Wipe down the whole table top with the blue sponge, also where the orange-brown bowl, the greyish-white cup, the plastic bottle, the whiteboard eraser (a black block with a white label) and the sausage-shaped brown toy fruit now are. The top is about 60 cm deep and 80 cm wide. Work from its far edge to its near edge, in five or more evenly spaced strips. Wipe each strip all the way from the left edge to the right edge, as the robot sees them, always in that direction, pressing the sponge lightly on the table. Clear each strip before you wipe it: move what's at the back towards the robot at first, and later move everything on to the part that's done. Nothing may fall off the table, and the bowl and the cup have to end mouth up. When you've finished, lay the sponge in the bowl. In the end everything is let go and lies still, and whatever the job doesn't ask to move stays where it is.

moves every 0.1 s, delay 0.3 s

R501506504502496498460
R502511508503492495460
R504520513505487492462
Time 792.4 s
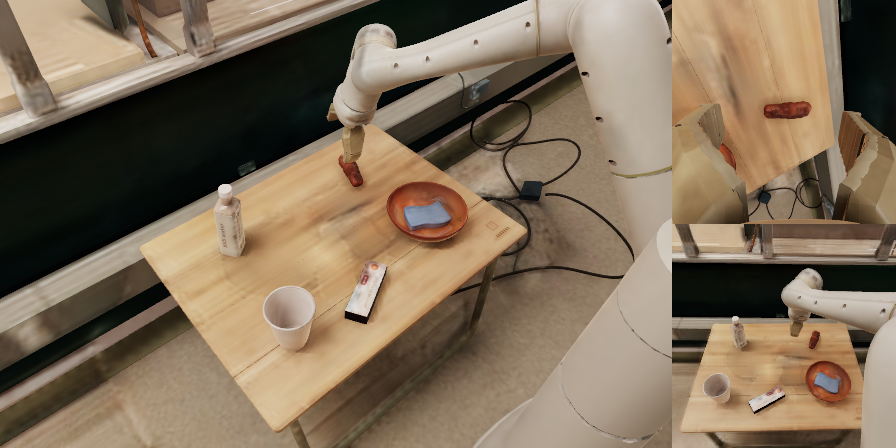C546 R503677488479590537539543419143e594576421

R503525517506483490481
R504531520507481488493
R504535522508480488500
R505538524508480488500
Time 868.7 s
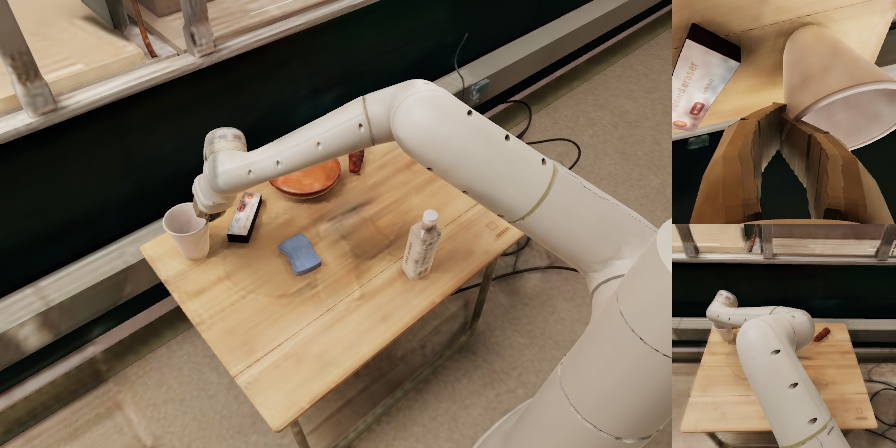C546 R423711458462586532583517553036e535611417

hold
R506489496
R510477492
R514467488500499501540
R517466485500499501540
R529467476501497500528
R538467468502495499509
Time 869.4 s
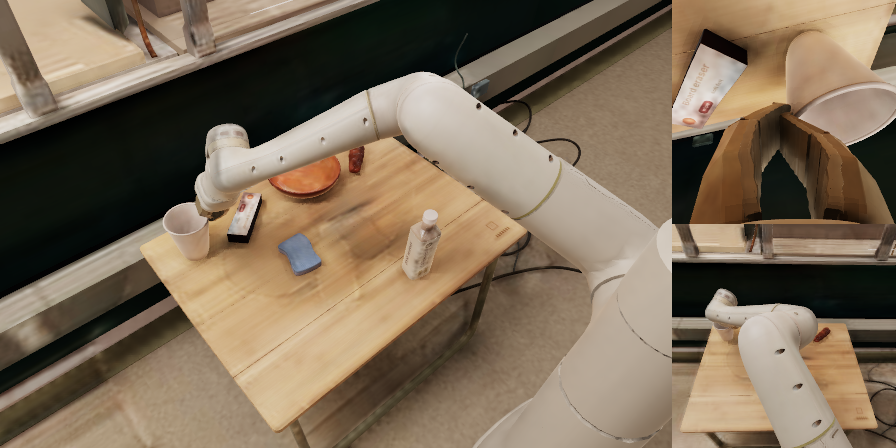C546 R427707455462587532583516553043e538606417

R545467465501494499500
R548468464501494499500
R554471469502494499500
R557473474502493499500
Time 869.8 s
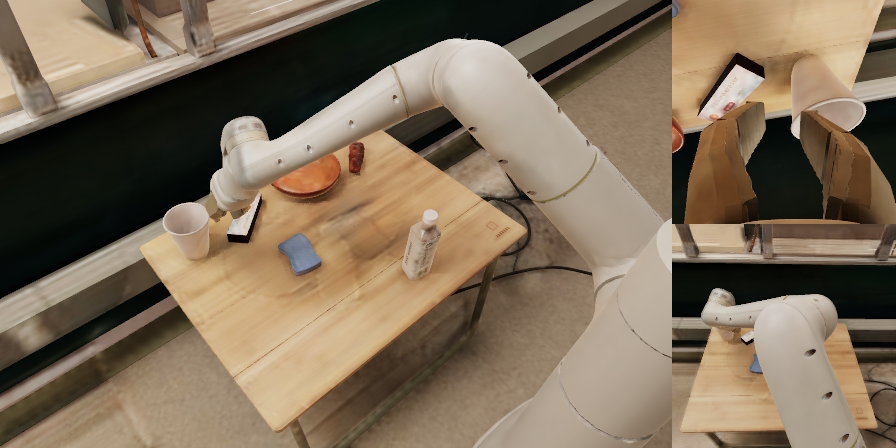C546 R440697443462587531580514558078e550591416

R561476482502493499500
R564479488502493499500
R567483495502494499500
R568485501502494499500
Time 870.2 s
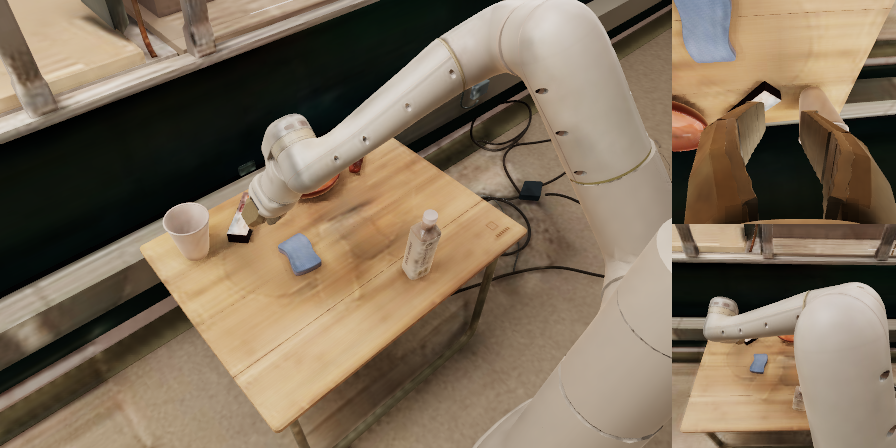C546 R466687430462588528574511567078e573575413

R568488506503494498500
R569490510503495498500
R569491510502495499500
R570491511502495499500
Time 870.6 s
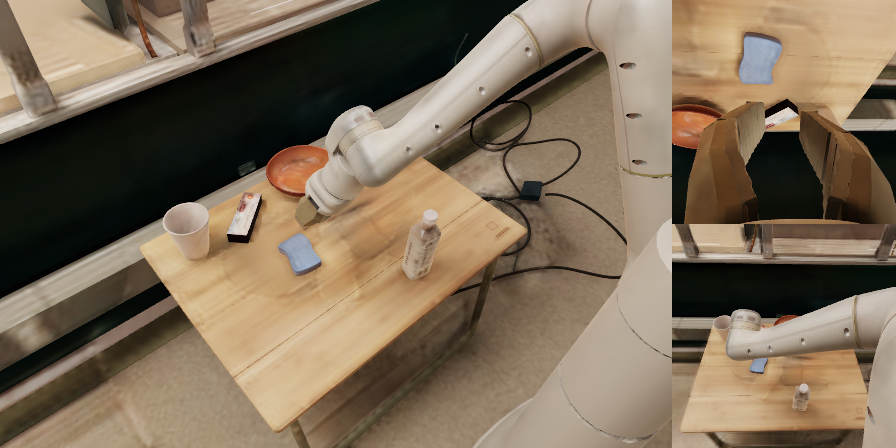C546 R490683428461588526567507574078e594565409

R570492511502495498500
R569492510502495498500
R566492510502496499500
R562493510502496499500
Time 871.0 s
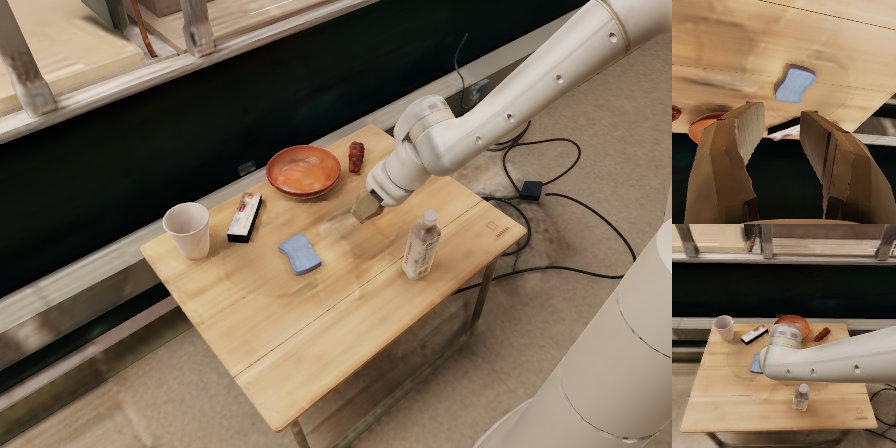C546 R518681431461589524560504580078e616558399

R550494509502498498500
R538495507502499499500
R518497503
R508499503
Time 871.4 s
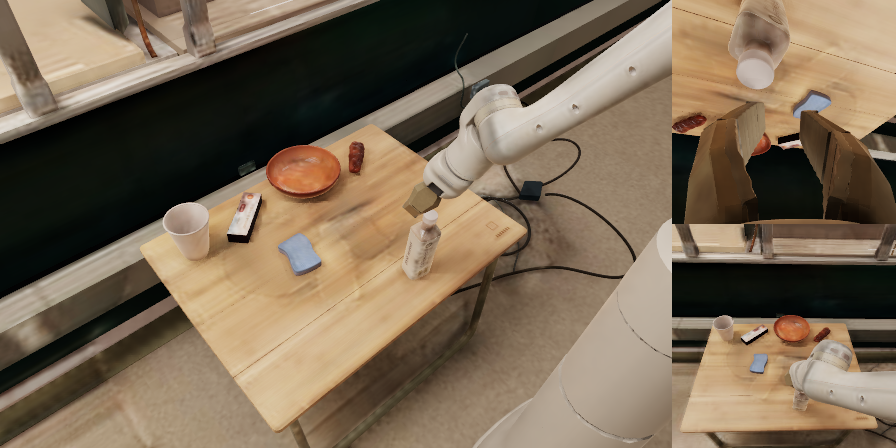C546 R543679433462590522552501585078e633553386

hold
hold
R501510500500501500500
R501521500500502500500
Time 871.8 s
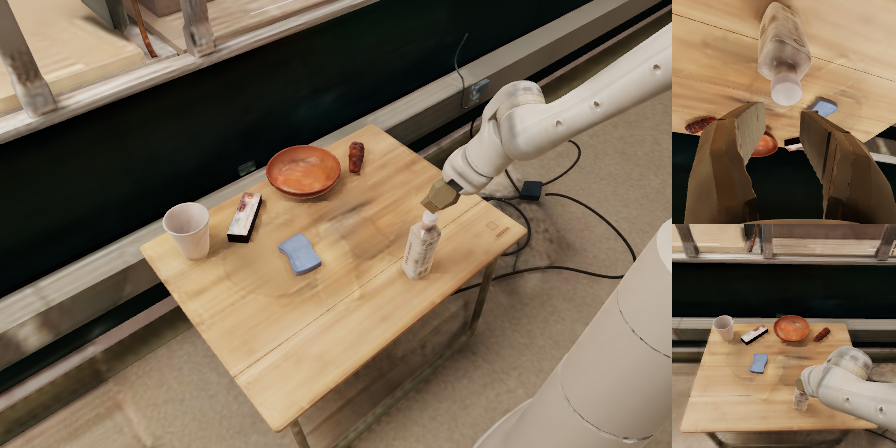C546 R550678435462589523551500586078e637552382

R501527497499502499500
R500526496
R499521497
R499517497
R499510497500500500460
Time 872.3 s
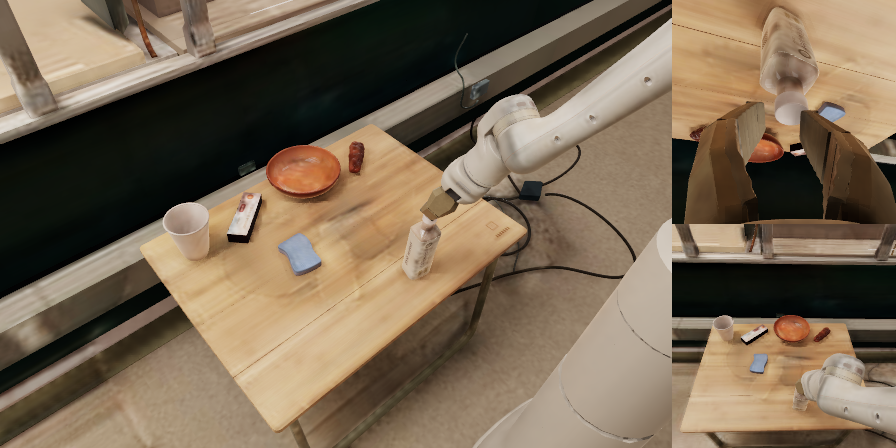C546 R550686435463589525555500584078e634554387

R499504497500500500460
R500501498500500500460
R501501499500500500460
R501501499500500500464
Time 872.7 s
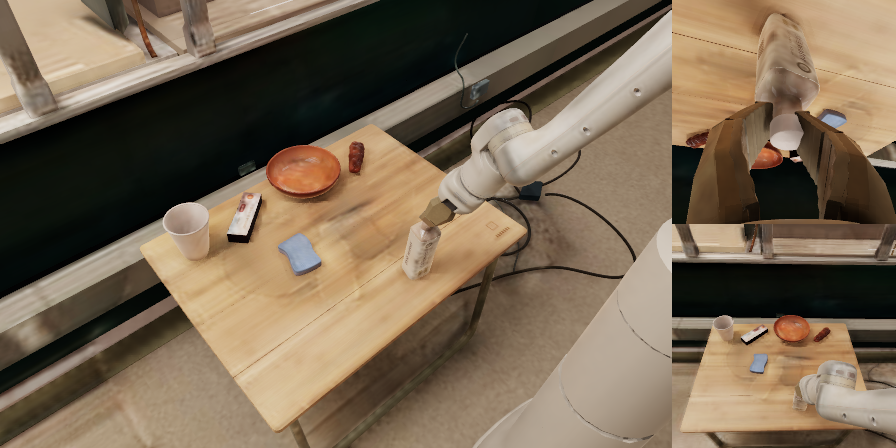C546 R550691435462589525555500584054e632555390

R500501499500500500464
R500501499500499500464
R500492500
R501483500
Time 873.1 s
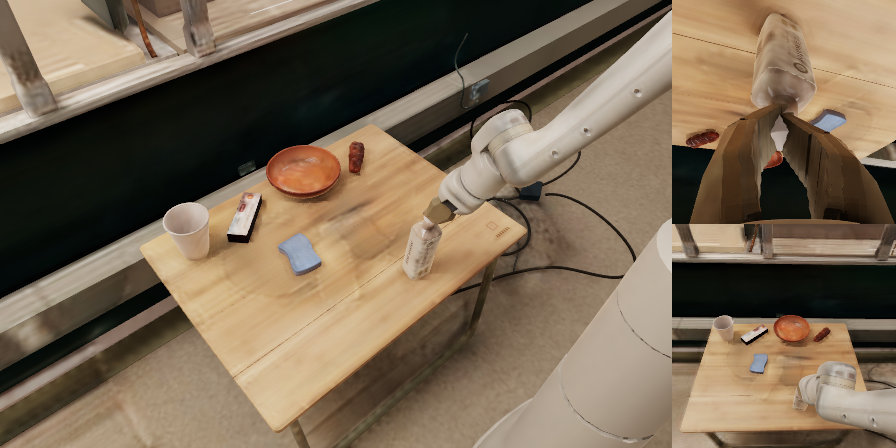C546 R550691435462589525555500584037e632555390

R498474502
R496469502
R497479503
R497490503
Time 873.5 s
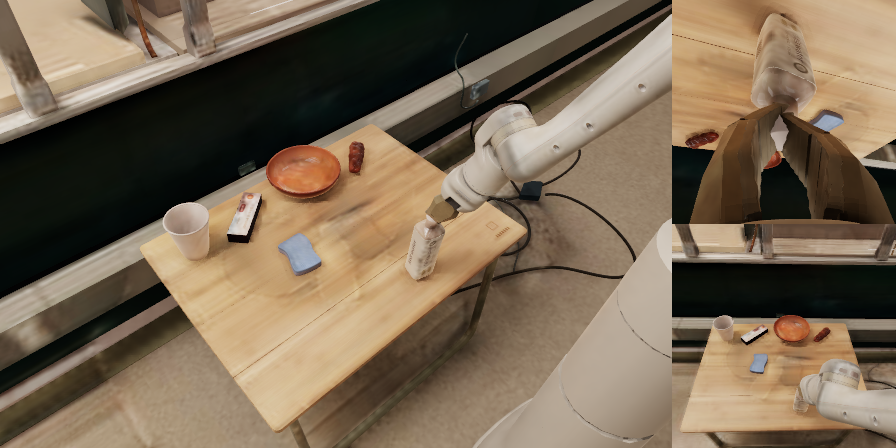C546 R551687434463590523554500584037e633554387

R499497501
R499497501
R498498501
R498498501
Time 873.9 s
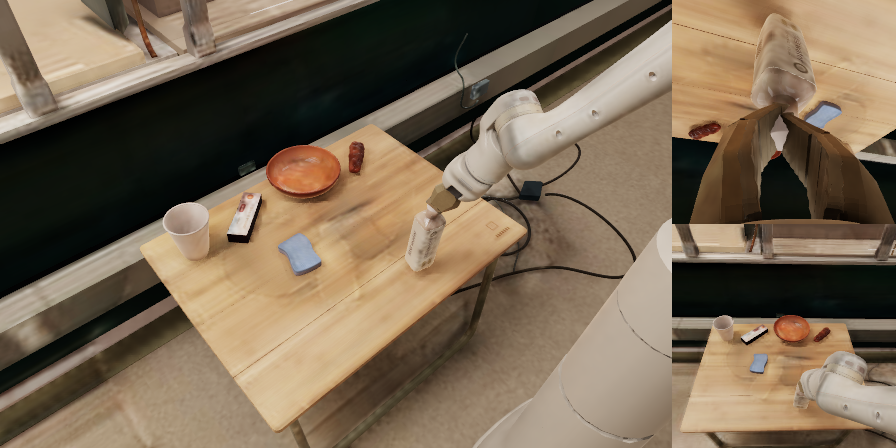C546 R550681434463589524554500584037e636552383

R499498501
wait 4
R498500512500502500490
R497500524500504500490
R497503538499505499490
R496504548499506499490
R495505554499508500490
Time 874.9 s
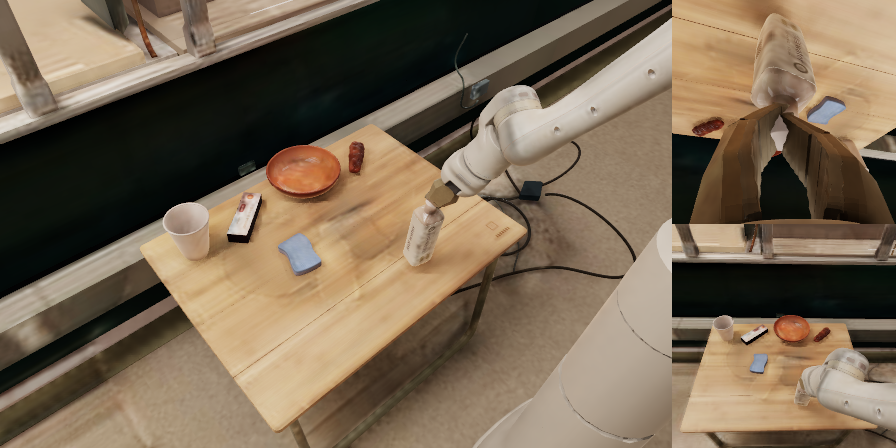C546 R549680439463589526557500582037e634553386

R495505556499508500490
R495505557499507500490
R495506557499507500490
R496506557499508499490
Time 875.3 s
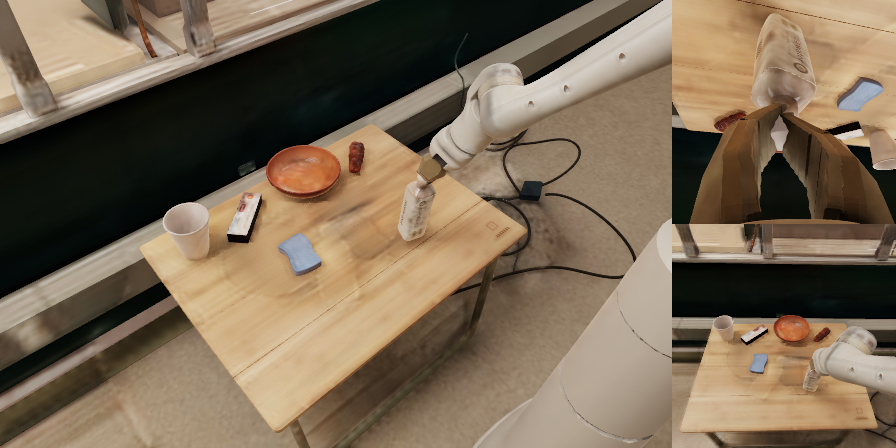C546 R548680459465589529563500577037e631557395

R496506557499508499490
R494506557499508500490
R495507557499508500490
R495507556500507499490
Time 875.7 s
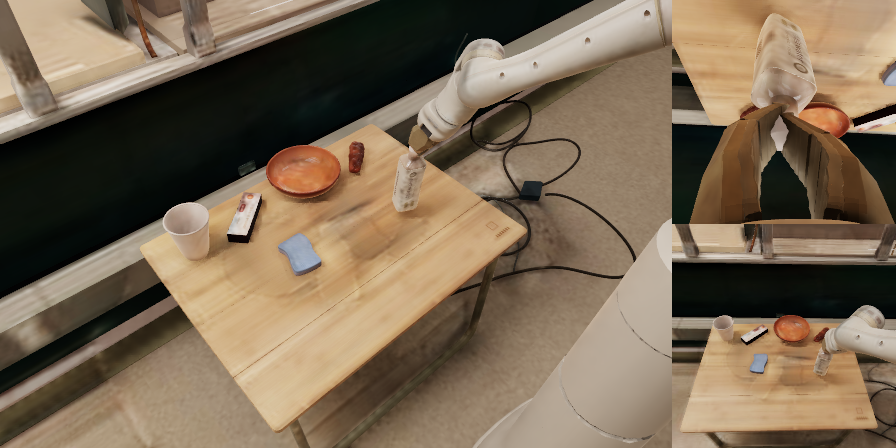C546 R545680483469589532571500570037e624563407

R495507556500507499490
R494507556499508500490
R495508557499508500490
R495509557499507499490
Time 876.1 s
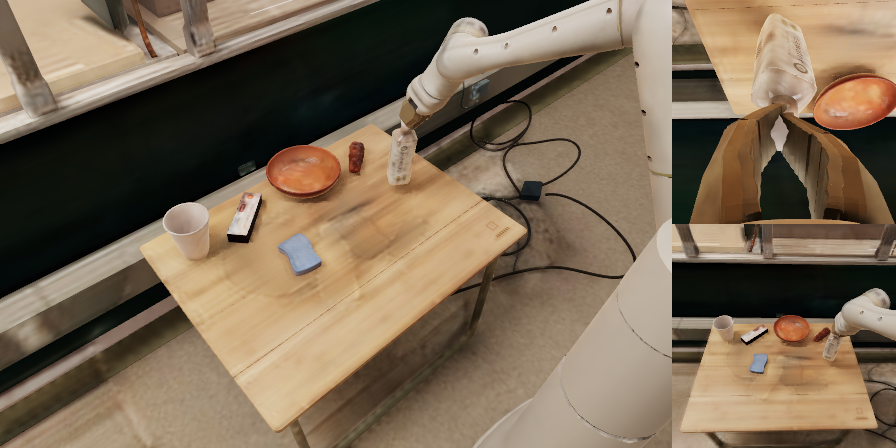C546 R543680507472589536579499562037e615572418

R494510557499506499490
R494514550499506500490
R496518544499506500490
R498522528500504499490
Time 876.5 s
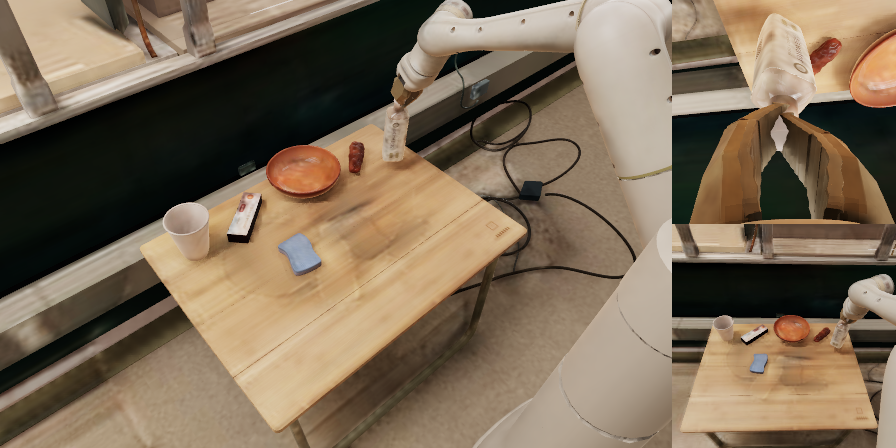C546 R541680532476589538585500553037e606584429

R499527514500503499490
R500524505
R501519501
R501511500500500499530
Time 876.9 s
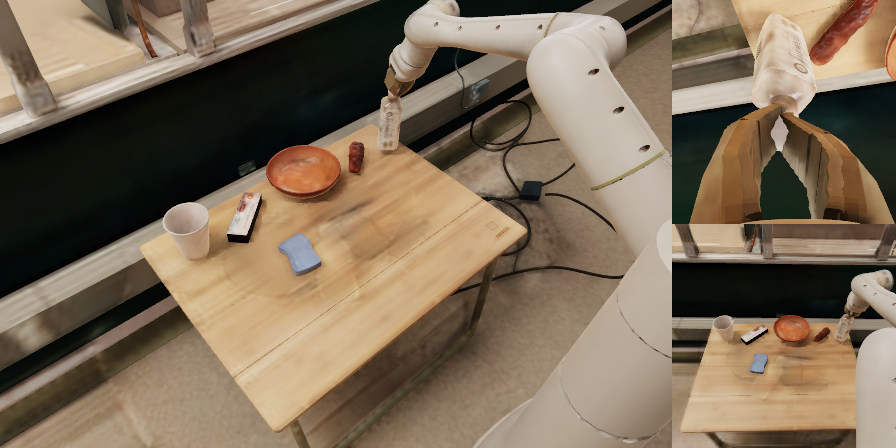C546 R539685547479589540588500547037e597598438

R502506499499500499530
R501504499499500500524
R501504499500500500506
R501504499
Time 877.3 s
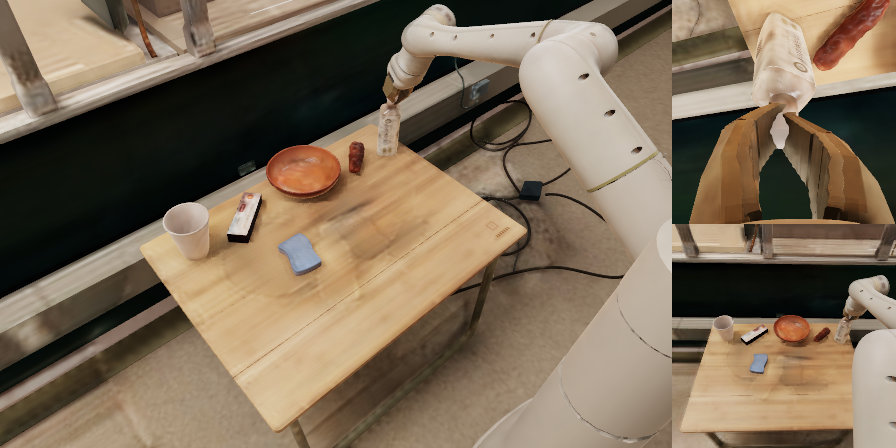C546 R539690548479589540589500546050e596601439

R502503499
hold
hold
hold
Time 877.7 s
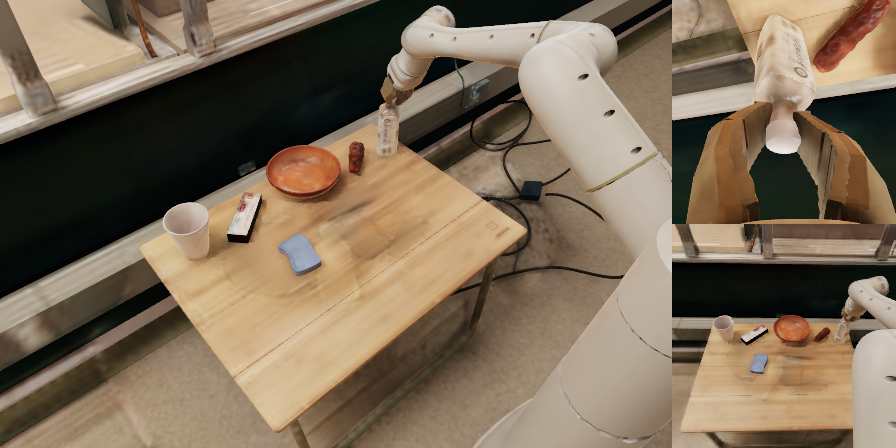C546 R539691548480589540589499546065e596601439

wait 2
R500488500
R500475500
R496466497500500500538
R493467493500500500538
R482479478498499499523
R475490464496498498505
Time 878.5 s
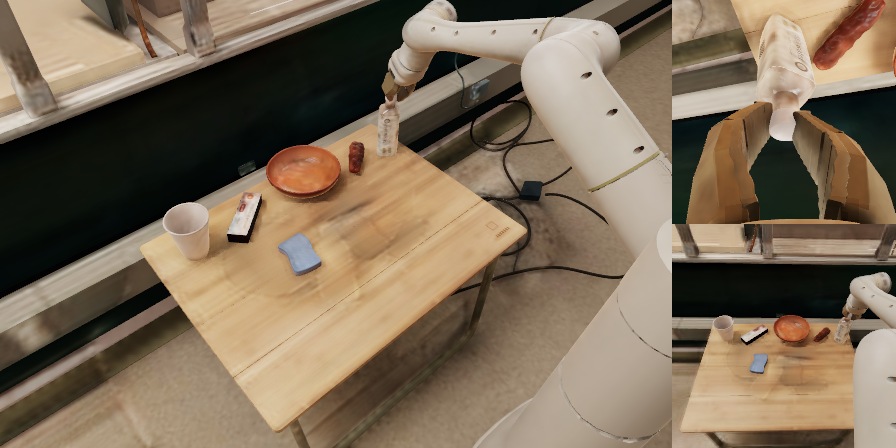C546 R540684547481590539589499546080e596599438

R467502451494497497500
R464509446494498497500
R463516445494497497500
R463519445495497497500
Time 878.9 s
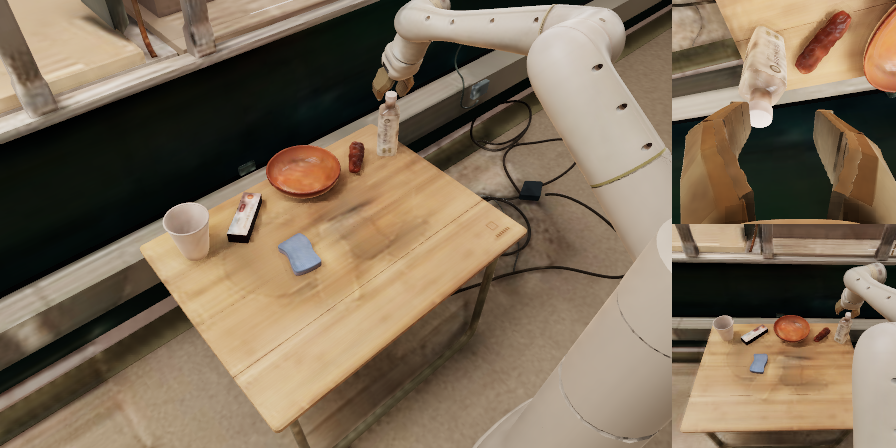C546 R532680534483593534589499547103e594592434

R465523446495498497500
R464525446495497498500
R465526447495497497500
R466527447495497497500
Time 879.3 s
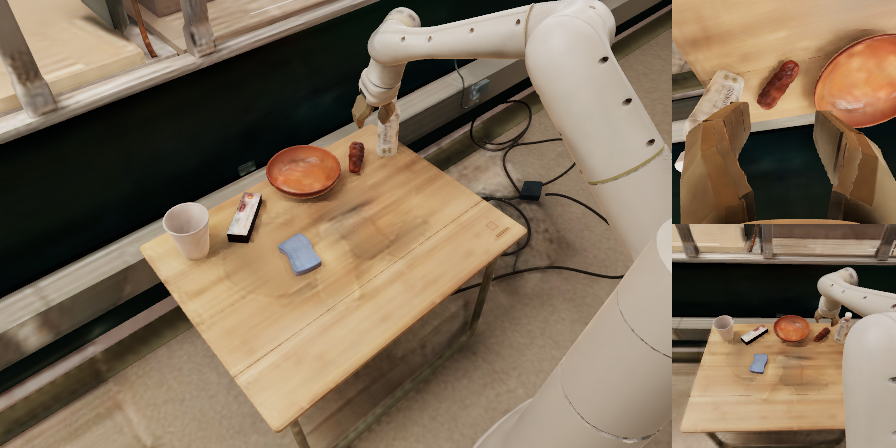C546 R520688515486595527588499548103e588587430

R466528447494497497500
R466528447494497497500
R466529446494498497500
R467529445495498496500
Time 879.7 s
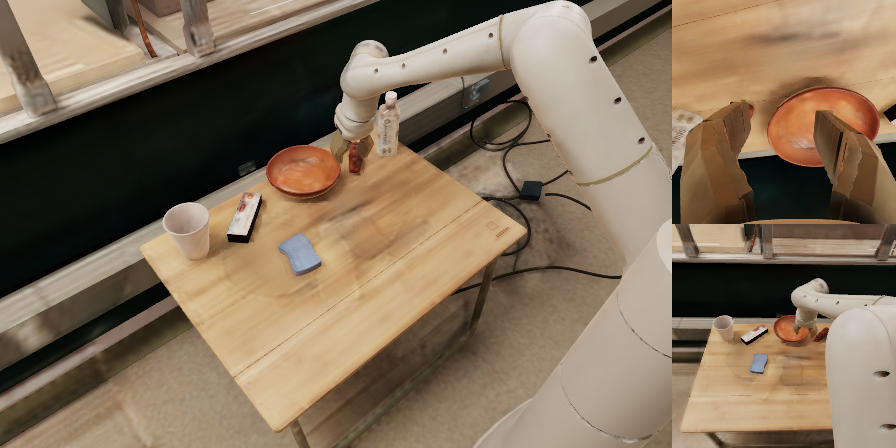C546 R506700491490598518587500550103e578587428

R467527444495497496500
R466526443494497496500
R468522446494497496500
R469519449494497497500
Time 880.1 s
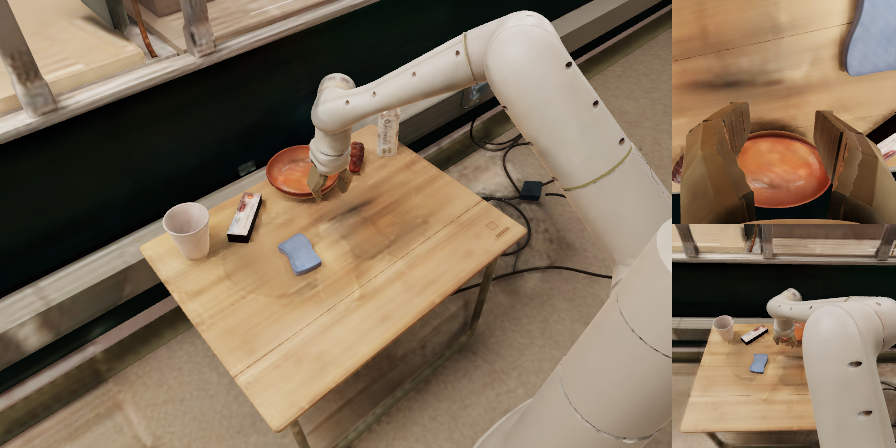C546 R493711470494599510586500552103e567591426

R475513460495498498500
R481510470496499498500
R490505484
R495502493
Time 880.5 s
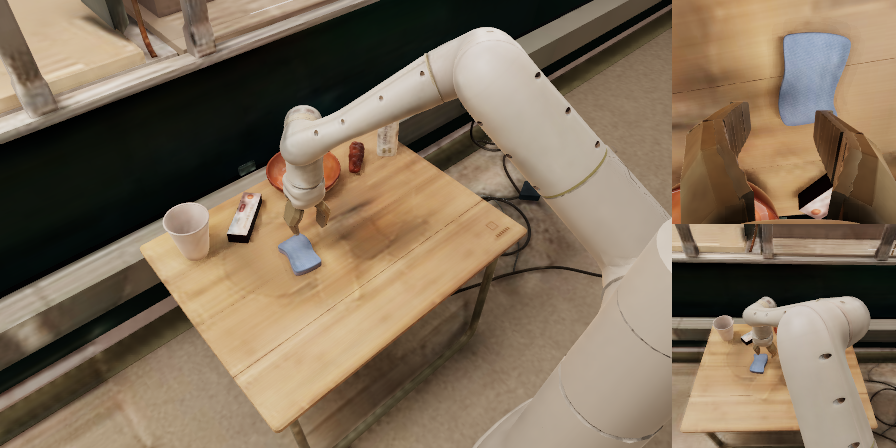C546 R483718452498600503584500554103e557594423

hold
hold
R499511499
R499523499
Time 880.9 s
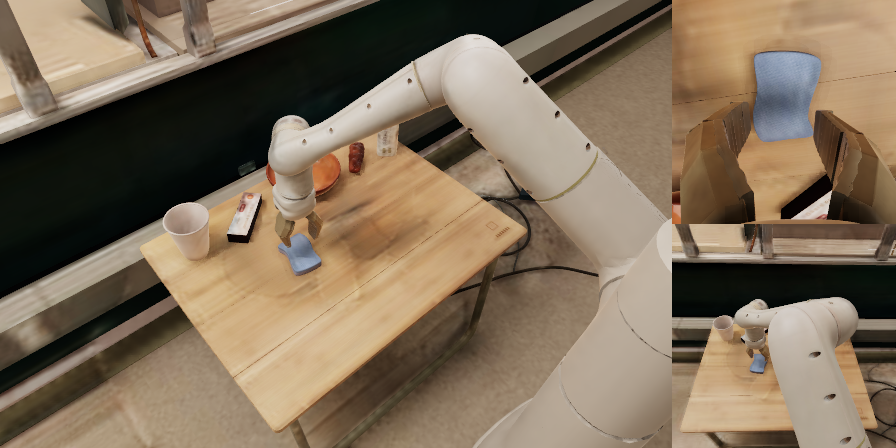C546 R479720447499600501584500554103e553597422

R501528499
R501526499
R500521500
R500517500
R500509501500501500460
